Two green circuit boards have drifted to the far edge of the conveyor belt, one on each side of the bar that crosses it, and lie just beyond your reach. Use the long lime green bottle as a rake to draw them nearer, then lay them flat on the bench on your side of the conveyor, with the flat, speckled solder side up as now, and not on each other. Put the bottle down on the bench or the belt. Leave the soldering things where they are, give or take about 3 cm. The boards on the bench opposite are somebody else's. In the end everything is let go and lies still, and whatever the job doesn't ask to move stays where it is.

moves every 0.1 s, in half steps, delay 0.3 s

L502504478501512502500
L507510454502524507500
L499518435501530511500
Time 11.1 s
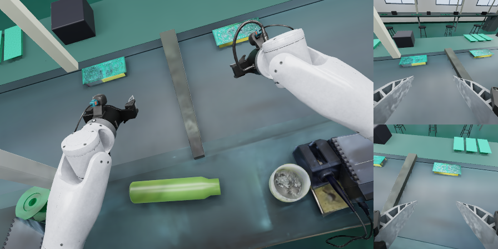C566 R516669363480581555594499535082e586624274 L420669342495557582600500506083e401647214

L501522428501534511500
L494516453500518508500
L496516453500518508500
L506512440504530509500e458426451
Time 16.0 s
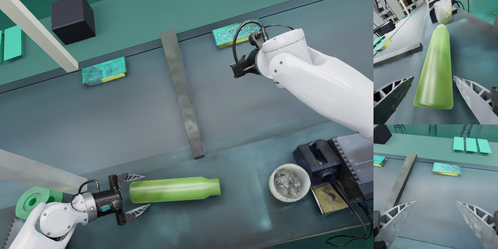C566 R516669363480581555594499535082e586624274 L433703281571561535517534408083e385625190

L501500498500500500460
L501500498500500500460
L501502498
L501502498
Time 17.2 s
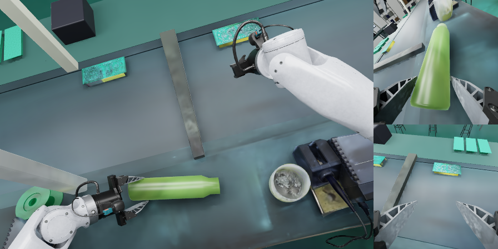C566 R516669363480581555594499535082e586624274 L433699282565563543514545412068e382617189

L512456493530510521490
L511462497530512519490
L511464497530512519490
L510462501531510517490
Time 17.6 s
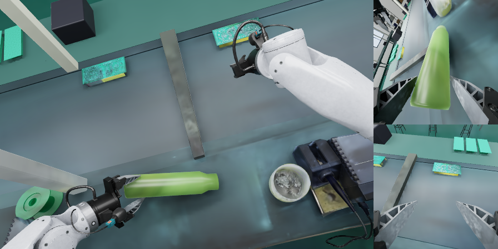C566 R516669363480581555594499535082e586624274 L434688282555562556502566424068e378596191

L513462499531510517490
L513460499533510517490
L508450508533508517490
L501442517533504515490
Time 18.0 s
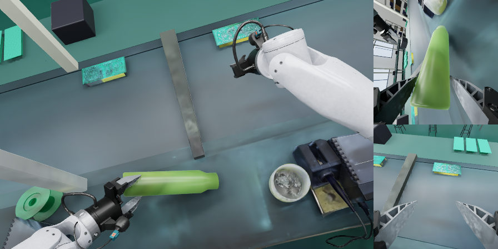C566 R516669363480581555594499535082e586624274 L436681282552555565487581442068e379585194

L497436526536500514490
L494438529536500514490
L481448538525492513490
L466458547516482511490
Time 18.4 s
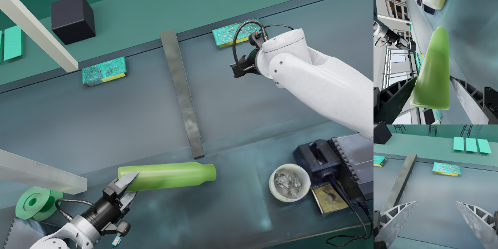C566 R516669363480581555594499535082e586624274 L436670285548544576474590464068e380579196

L478470533510488507490
L477476537505486504490
L463480550503476505490
L469476545505480505490
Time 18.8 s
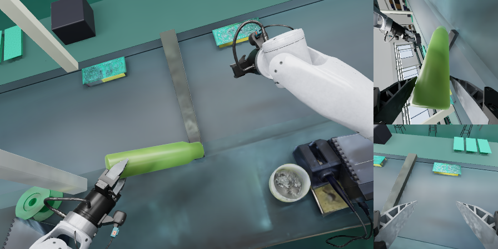C566 R516669363480581555594499535082e586624274 L431661293537535586467592477068e380578195

L474476547505482504490
L465476557505478505490
L472476548505482504490
L473478551507480504490
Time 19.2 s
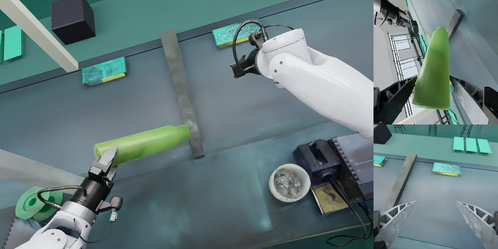C566 R516669363480581555594499535082e586624274 L424659300524536590467590472068e379582194

L465480559505474505490
L471478550506478502490
L473476553506480502490
L466480563503476503490
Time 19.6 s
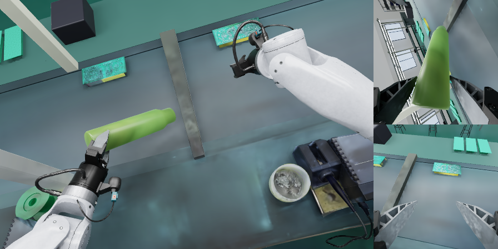C566 R516669363480581555594499535082e586624274 L417657310507537593466588468068e379595191

L474478555506478502490
L476476556504478501490
L468482562498474501490
L472478563499476502490
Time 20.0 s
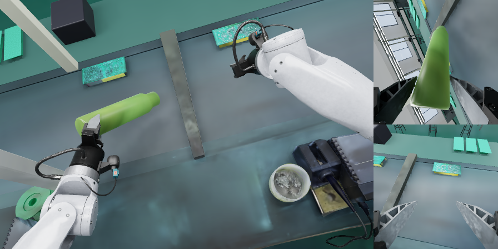C566 R516669363480581555594499535082e586624274 L411656320491536593469587463068e382619192

L474478563499478502490
L469484566495476503490
L470484564497476503490
L473482565499478502490
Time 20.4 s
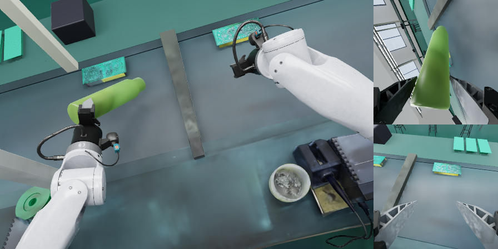C566 R516669363480581555594499535082e586624274 L404654331474539588474585454068e387631204

L472486569498476501490
L470486571497476503490
L472488571497478503490
L472490569495478503490
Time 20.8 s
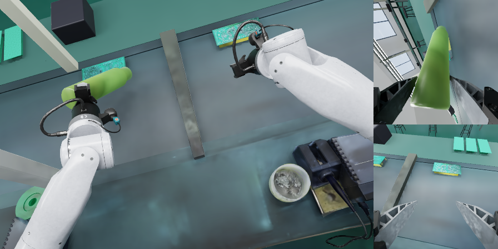C566 R516669363480581555594499535082e586624274 L397654343458542580481582446068e393636221

L472490571496478501490
L483488547500486500490
L480492542500490500490
L468500553496490499490
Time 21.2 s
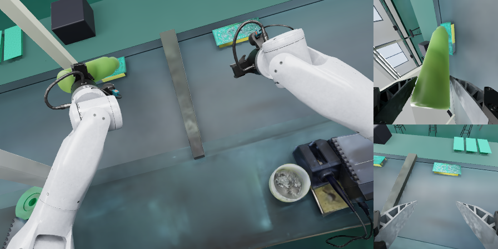C566 R516669363480581555594499535082e586624274 L391654356444545570489579440068e402635238

L465498557497488497490
L473494546499490498490
L479494538500492500490
L483494533500494500490
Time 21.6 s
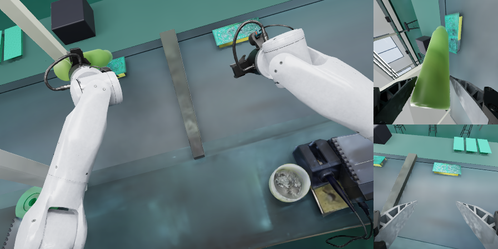C566 R516669363480581555594499535082e586624274 L386654366439547564494578437068e409632249

L486496527
L487494523501496498490
L491494518
L493492517500496500490
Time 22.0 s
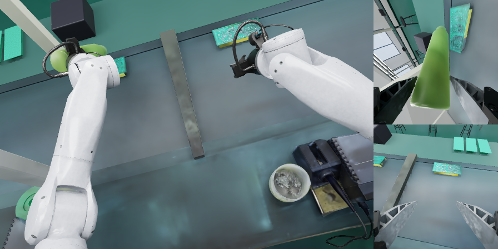C566 R516669363480581555594499535082e586624274 L381655373436548560498577436068e416627257

L492494514
L493494517
L493494517501498498490
L495492511
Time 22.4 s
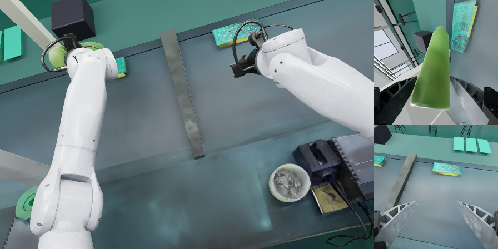C566 R516669363480581555594499535082e586624274 L379655376435549558500576435068e420623262

L500490506
L501492504
L501494504
L499492504
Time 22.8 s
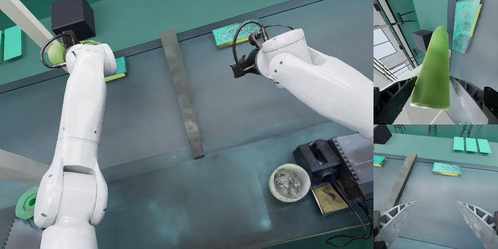C566 R516669363480581555594499535082e586624274 L378656378435550557501576435068e424620264

L499492502
L499494502
hold
hold
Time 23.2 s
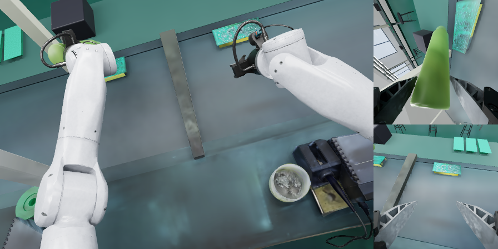C566 R516669363480581555594499535082e586624274 L378655378435550557501576435068e424620265

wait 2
Le485476502
Le472452505
L488488499499500510490e475438508
L482482497499498510490e485432510
L468470497503494511490e492422512
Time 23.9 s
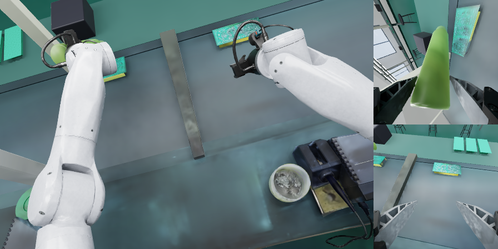C566 R516669363480581555594499535082e586624274 L380657379437552557504576436068e422617265

L458466494505492512490e503420513
L455466491503492511490e514420516
L455464491503492511490e528420518
L449460490504492514490e540424520
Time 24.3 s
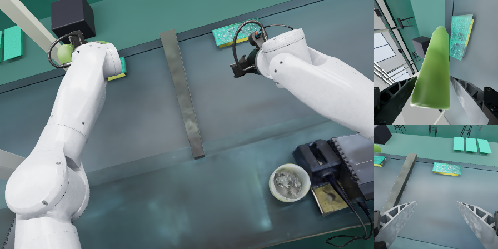C566 R516669363480581555594499535082e586624274 L384659380439554558503575434068e421607267

L444456491506490514490e557430520
L439452489506488514490e573440520
L434444492508488515490e556454516
L431438493508488515490e539464509
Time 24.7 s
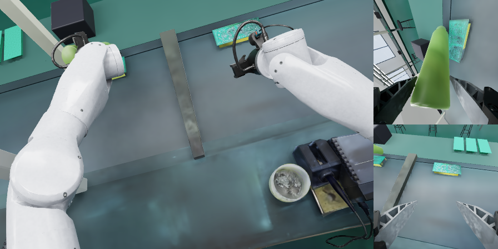C566 R516669363480581555594499535082e586624274 L386661380441555558503574433068e425598270

L433438494508488515490e520476503
L441440496508490515490
L452454495508490508490
L452458493509490507490
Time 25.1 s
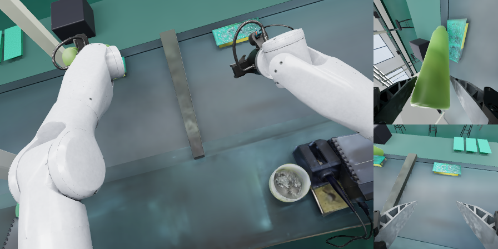C566 R516669363480581555594499535082e586624274 L385661379439555558502574432068e433594272

L452460493509488507490
L451460490507488506490
L464470494505492505490
L478484496503496503490
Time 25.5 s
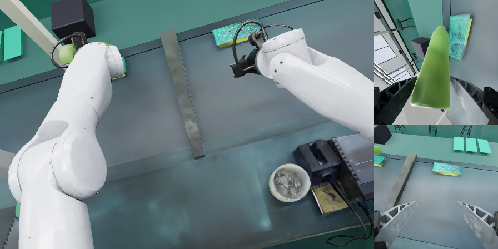C566 R516669363480581555594499535082e586624274 L383659379438553558500574433068e434593272

L488492499
L492496498
L496498499
hold
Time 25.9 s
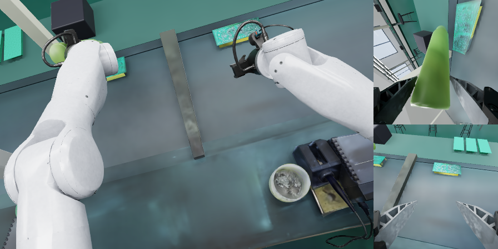C566 R516669363480581555594499535082e586624274 L379655379435550557501576435068e433592272

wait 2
L497520503500504500490
L494544507498508501490
L496556501498506501490
L499550498
L508526492494498500490
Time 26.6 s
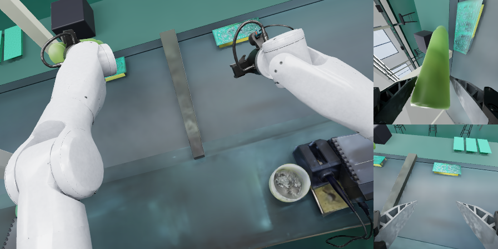C566 R516669363480581555594499535082e586624274 L378657380436549558500576435068e433593272

L516508486487494501490
L524490488487494501490
L525490484485496500490
L527490478482494499490
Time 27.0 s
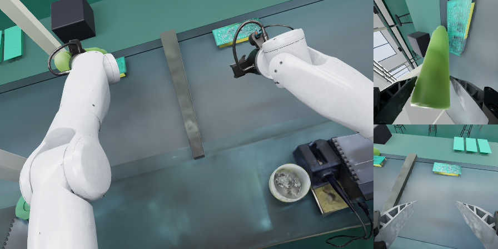C566 R516669363480581555594499535082e586624274 L377664378435551556500574432068e433600272

L530488475480492498490
L531488471480490498490
L532486467480490498490
L530490459484492500490
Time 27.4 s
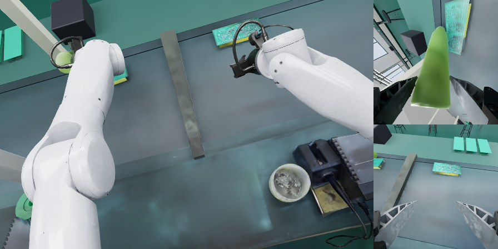C566 R516669363480581555594499535082e586624274 L381661374432557546504566425067e437596273

L529494450487492501490
L527500439492494498490
L529504433496496499490
L527504425496496499490
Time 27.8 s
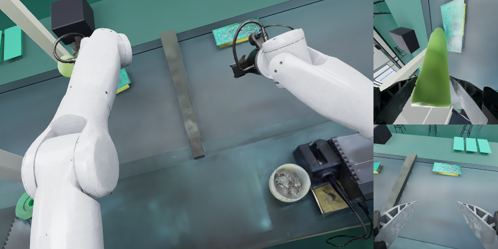C566 R516669363480581555594499535082e586624274 L386658366429562534510556418067e440590273

L523506423497496497490
L523508423495496496490
L523508423495496496490e510448480
L525508424e518452480
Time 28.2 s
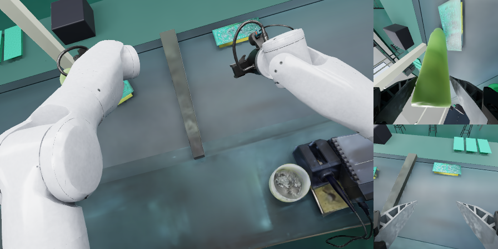C566 R516669363480581555594499535082e586624274 L391657351428562530513555418067e441572269

L523506425496498501490
L515506452
L515508461496498499490
L517508455e534478489
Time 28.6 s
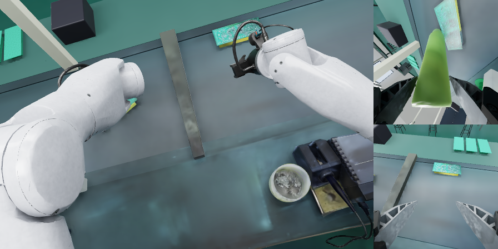C566 R516669363480581555594499535082e586624274 L395658337427563527516555418066e442562265

L517508453497498497490e544478490
L510504465
L508506471
L509506474498498499490
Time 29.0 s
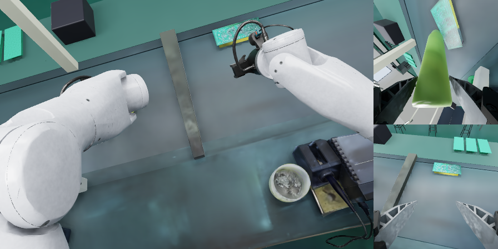C566 R516669363480581555594499535082e586624274 L397658330428564526518554418066e445558263

L509508474e528494495
L508508477e532496496
L508506477
L506506477
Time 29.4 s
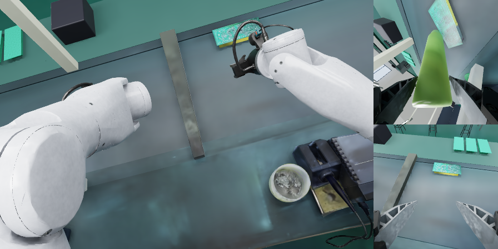C566 R516669363480581555594499535082e586624274 L398658326427564526519554418066e447556261

L508508479496498499490
L507508483
L508508488
L507508490e512502501
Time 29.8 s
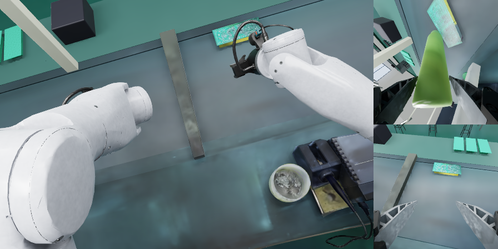C566 R516669363480581555594499535082e586624274 L399657323427564525519554418066e451554260

L507510491
L504508493
L504508493
L504510493
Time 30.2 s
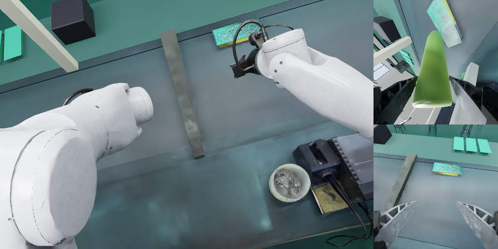C566 R516669363480581555594499535082e586624274 L399657322427564525520554418065e452554260

L504508493
L502508492
L502508492
L502508492
L501480496510494501490
L500452500523488500490
L522460527525492499490
L543484545522494496490
L560502552518496495490
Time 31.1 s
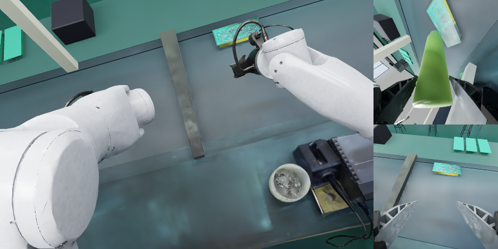C566 R516669363480581555594499535082e586624274 L400656320426563524523557421065e453553260

L539498540513500499490
L539500538513500497490
L548502543516496496490
L560504552518496497490
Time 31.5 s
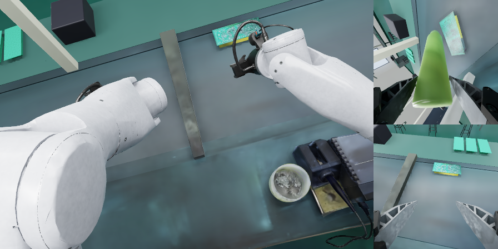C566 R516669363480581555594499535082e586624274 L408655326427562528529566430065e455554260

L541500538513498497490
L541502538514498496490
L548506544519494493490
L553508548519496493490
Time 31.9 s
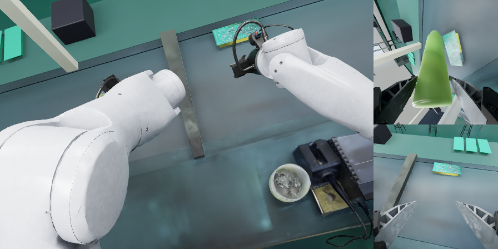C566 R516669363480581555594499535082e586624274 L419657333429563531535570438065e459559262

L552512546522492487490e493528517
L554518544526486480490e484530519
L531512529516490486490
L529512529516492488490
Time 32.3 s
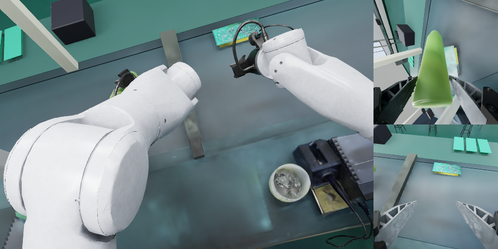C566 R516669363480581555594499535082e586624274 L428660339431564534542574447065e462563264

L542518537522486481490
L533510530516492486490e480524513
L514512510516492486490e458506509
L501522496522484475490
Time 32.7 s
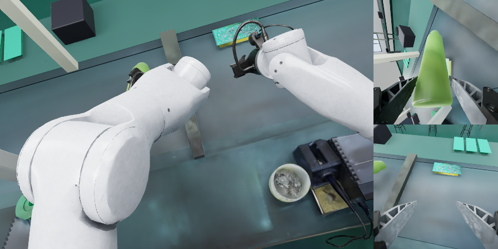C566 R516669363480581555594499535082e586624274 L436666344436568536556573461065e460567267

L500530485522482473490
L496524486522482475490
L496524486522484475490e434502500
L496526486524484473490e427508500
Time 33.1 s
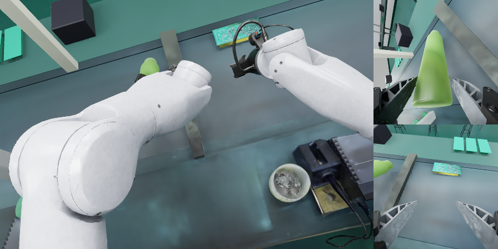C566 R516669363480581555594499535082e586624274 L441671345444573541570567476065e454569268

L499534481521482470490
L501532482520482472490
L498532485522484473490
L494534484522488473490
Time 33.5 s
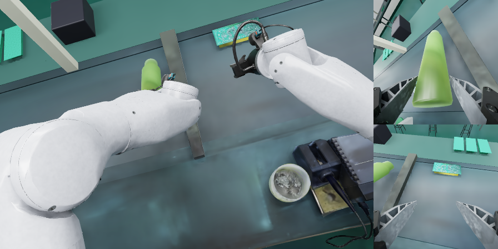C566 R516669363480581555594499535082e586624274 L442678341455576547584553495065e443570268

L492536483524490473490e437528495
L490538483524490473490e437536495
L493542481525488472490
L494540484525490472490
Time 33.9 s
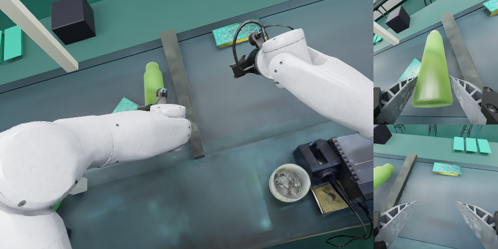C566 R516669363480581555594499535082e586624274 L443686338466576556593534511065e434573268

L496540486522492473490
L494534490521492477490
L493522494512494487490
L493518496507496498490
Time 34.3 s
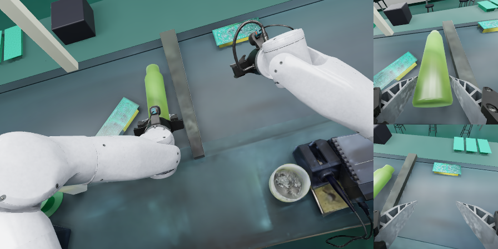C566 R516669363480581555594499535082e586624274 L444694335479571567597510521065e424581267

L495514503510498501490
L496514501510498503490
L496510501508498502490
L495508503507500504490
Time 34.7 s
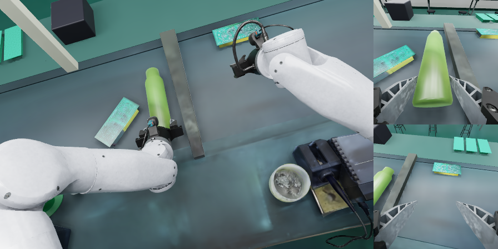C566 R516669363480581555594499535082e586624274 L444699333483566573597499524065e420588267

L495508505507500504490
L495510503508500502490
L495506505506498502490e494520498
L495500505503498503518e490512497
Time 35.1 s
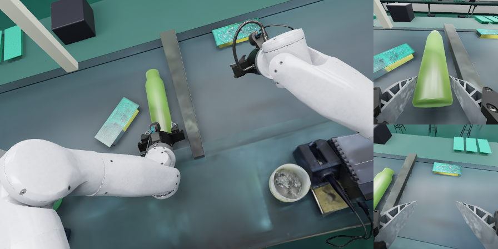C566 R516669363480581555594499535082e586624274 L444703332482563576597499524065e422592268

L494498507502498501518
L494496507502498501515
L493496504
L495496505
